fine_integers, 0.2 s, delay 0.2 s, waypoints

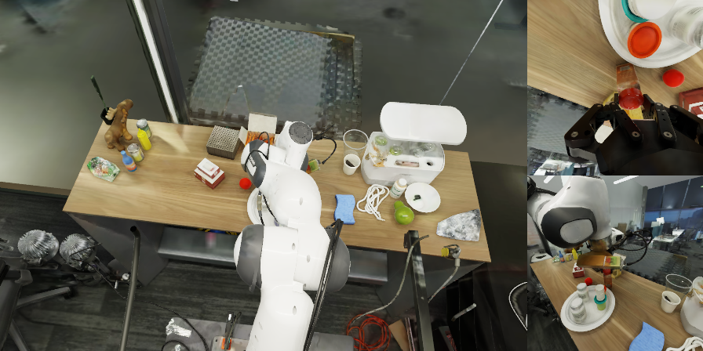R 736 56 103, 31 21 -93, -57 82 0, 44. Camera 5 -3 1198, 52 7 -85, 14 -99 0
73635,5642,10324,-8186,26431,1606,4371

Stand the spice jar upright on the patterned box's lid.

73793,5724,10303,-8207,26511,1626,386
